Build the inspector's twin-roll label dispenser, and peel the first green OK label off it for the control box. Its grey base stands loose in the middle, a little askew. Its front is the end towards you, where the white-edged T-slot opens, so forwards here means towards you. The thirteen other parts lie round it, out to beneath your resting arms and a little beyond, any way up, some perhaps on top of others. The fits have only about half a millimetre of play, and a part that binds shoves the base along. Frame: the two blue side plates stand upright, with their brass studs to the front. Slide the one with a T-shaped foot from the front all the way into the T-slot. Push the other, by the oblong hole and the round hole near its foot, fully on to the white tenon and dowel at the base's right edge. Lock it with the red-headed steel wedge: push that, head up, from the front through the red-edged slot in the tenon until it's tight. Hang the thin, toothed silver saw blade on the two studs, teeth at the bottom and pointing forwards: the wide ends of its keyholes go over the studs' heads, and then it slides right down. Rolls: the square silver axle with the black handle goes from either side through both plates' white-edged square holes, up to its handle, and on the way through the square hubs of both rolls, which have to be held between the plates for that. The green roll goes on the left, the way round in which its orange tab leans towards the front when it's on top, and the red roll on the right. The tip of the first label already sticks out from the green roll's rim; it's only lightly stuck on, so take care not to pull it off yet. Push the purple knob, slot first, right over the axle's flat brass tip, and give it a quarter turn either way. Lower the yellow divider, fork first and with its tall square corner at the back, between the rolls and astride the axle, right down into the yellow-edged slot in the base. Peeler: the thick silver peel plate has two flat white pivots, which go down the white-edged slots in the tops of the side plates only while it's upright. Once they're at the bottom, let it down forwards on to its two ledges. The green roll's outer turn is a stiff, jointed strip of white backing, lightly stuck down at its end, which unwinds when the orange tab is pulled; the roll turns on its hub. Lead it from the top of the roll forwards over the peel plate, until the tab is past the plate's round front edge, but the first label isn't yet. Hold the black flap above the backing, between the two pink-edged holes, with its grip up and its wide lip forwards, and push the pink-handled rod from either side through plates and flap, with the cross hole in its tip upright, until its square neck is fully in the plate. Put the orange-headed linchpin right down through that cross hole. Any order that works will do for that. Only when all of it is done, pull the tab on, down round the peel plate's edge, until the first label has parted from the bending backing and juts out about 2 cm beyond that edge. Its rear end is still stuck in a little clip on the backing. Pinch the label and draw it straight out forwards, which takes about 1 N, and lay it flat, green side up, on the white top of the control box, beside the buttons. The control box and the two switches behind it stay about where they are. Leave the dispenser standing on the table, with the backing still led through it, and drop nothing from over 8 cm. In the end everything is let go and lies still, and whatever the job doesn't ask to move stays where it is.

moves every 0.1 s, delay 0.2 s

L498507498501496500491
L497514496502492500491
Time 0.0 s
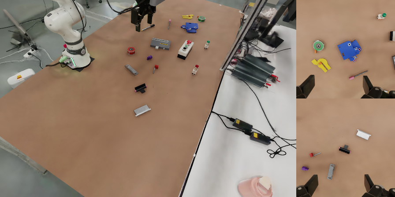C553 R504605429503600496445499417088e396548486 L634602649494600495449493414088e535553710

L494525493503485499492
L493534489504480498500
L490540488505477497500
L488541489506475497500
L487541491506474496500
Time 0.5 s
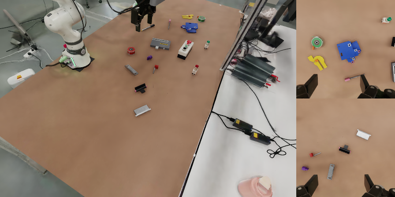C553 R504605429503600496445499417088e396548486 L632613645494600497469495405079e534553709

L487539493506474495500
L487538494506474495500
L486538495506474494500
L486537495506474494500
L487537494505474494500
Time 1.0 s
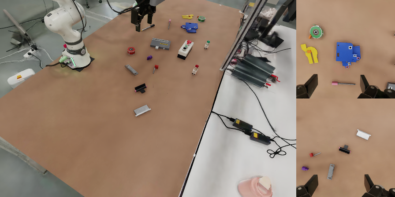C553 R504605429503600496445499417088e396548486 L629629641495600502500502400079e534552708

L487537494505474494500
L489538493505474493500
L490539492505474493500
L491540491505475493500
L491542490505475493500
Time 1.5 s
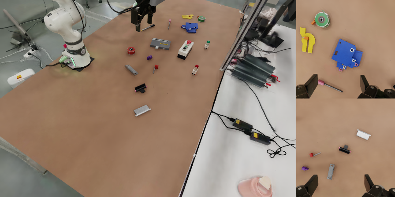C553 R504605429503600496445499417088e396548486 L623644637499600507535507407079e533553706

L492542489504475493500
L493542488504474493500
L493542488504474493500
L494542488504475493500
L494542488504475492500
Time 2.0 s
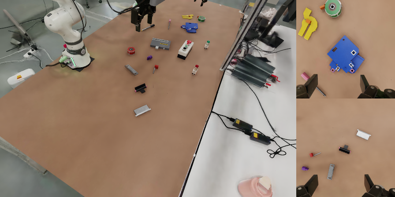C553 R504605429503600496445499417088e396548486 L619661633501599512565508425079e535555702

L494542488503475492500
L494542488503475492500
L495540489503476491500
L496539490503476491500
L497535491503478491500
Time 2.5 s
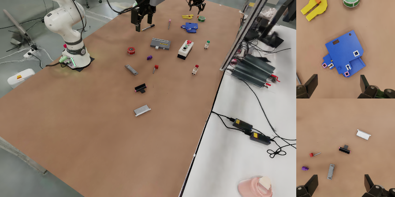C553 R504605429503600496445499417088e396548486 L615677629503599517587506451079e539558696

L498531492502481492500
L501521494502487494500
L502517496502489494500
L503513496501490494500
L504511495501491494500
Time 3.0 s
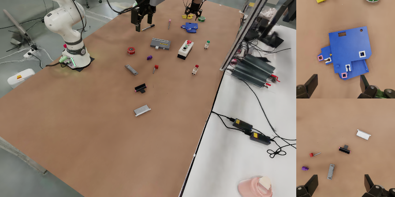C553 R504605429503600496445499417088e396548486 L611690626504598521597501475079e542562689

L504511495501493495500
L504510496501494495500
L504510496501495495500
L505508496501496495500
L504507496501496495500
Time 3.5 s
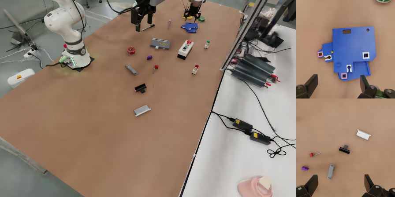C553 R504605429503600496445499417088e396548486 L610694625505597522599499483079e542564687

L504507496501495495500
L505505497501497496500
L506503498501498497500
L507501498501499497500
L507500498501500497500
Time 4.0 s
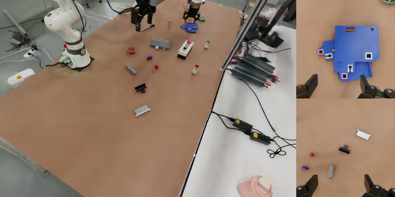C553 R504605429503600496445499417088e396548486 L609696624505597523599497488079e543565686

L507499497501500497500
L507499497501500497500
L506500497
L504501497
L503501498
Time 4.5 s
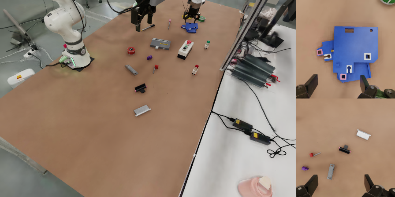C553 R504605429503600496445499417088e396548486 L611696624507597523599495489079e543565685

L502501499
hold
hold
hold
hold
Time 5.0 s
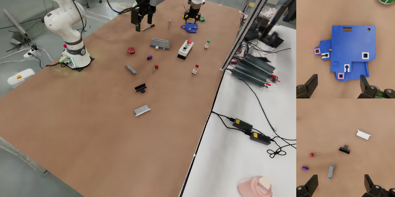C553 R504605429503600496445499417088e396548486 L612696623508597524599495489079e543566684

hold
L500508502
L500516504
L501524505
L500528507
L499528508499500501500
L499524508
L498516507
L498512507
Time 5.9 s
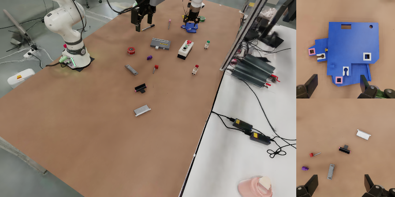C553 R504605429503600496445499417088e396548486 L613705624508597523599494488079e545569682

L498510506
L498509506
L498509507
L498510507
L498509507
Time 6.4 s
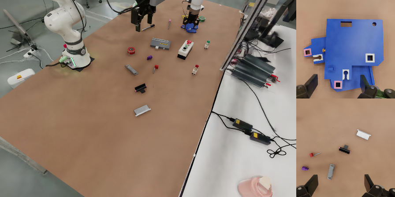C553 R504605429503600496445499417088e396548486 L613709625508597523599495488079e547571680

L498508507
L497508506
L497506506
L497504506
L497502505
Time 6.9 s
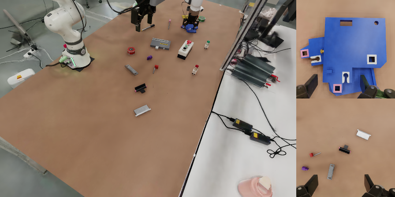C553 R504605429503600496445499417088e396548486 L613712626508597523599495488079e547572680

L497501505
L497500505
L498499503
L498498502
L497497500
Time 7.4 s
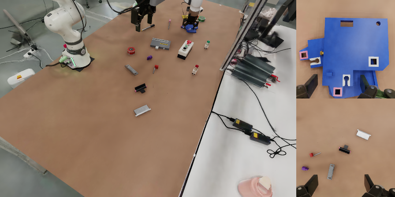C553 R504605429503600496445499417088e396548486 L613713627508597523599495489079e548572680

L497496499
L497496499
L498496500
L499497501
L499497502
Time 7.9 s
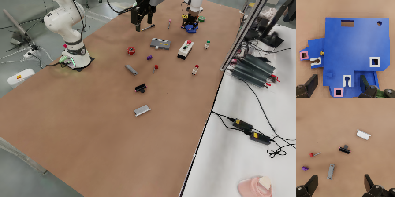C553 R504605429503600496445499417088e396548486 L613713626508597523599495488079e548572680

L499498502
hold
hold
hold
hold
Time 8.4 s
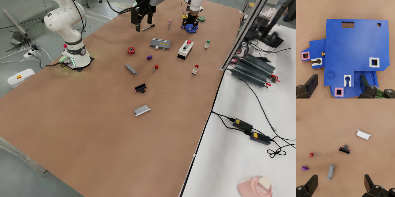C553 R504605429503600496445499417088e396548486 L612712627508597522599495489079e548571681

hold
L500501500500500500460
L500501500500500500460
L500501500500500500460
L501501500500500500460
L500501500500500500460
